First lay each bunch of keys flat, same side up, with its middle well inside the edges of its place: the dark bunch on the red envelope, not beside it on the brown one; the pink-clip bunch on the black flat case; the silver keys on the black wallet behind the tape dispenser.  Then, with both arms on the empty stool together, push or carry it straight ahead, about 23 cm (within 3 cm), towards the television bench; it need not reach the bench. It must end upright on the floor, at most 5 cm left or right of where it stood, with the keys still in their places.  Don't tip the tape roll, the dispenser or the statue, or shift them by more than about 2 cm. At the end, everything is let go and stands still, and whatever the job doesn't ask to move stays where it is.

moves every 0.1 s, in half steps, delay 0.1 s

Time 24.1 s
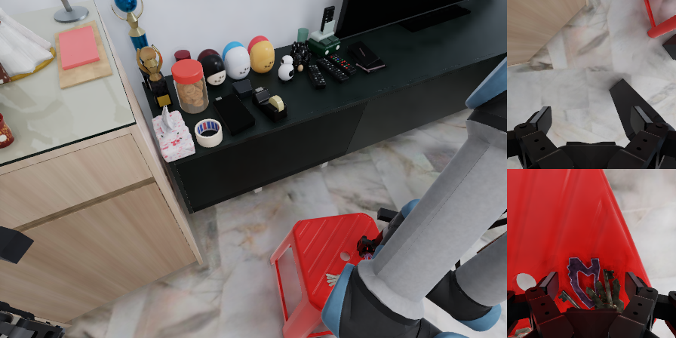C556 R595714314500600500595500469071 L429607258498600499597502475085

R501510502
R501506502500500500484
R503502503500500500484
R503500503500500500485
hold
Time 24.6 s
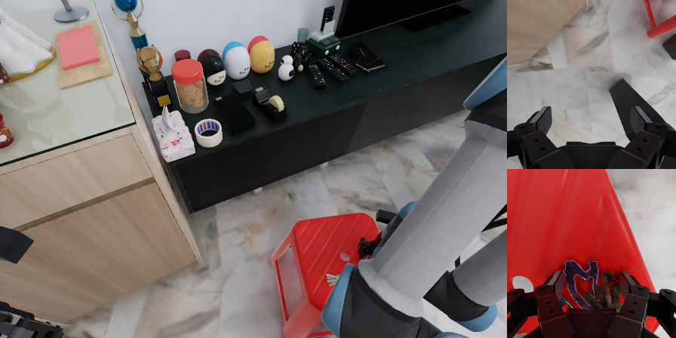C556 R595716314500600499595500469059 L429607258498600499597502475085

hold
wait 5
R501488502
R501476502
R503476503
R503474503502500499460
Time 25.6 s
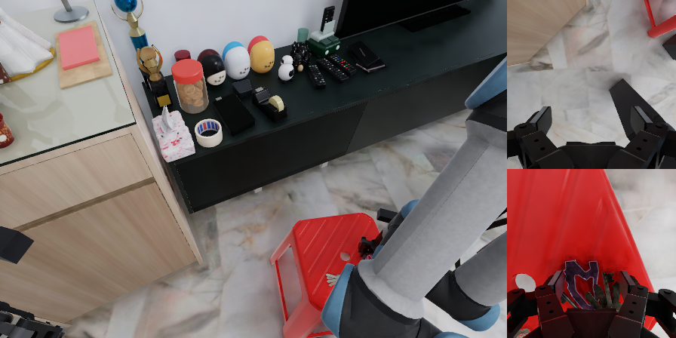C556 R595713314500600499595500469058 L429607258498600499597502475085

R501472502
R501464502
R501466502
R501476502
R500488500
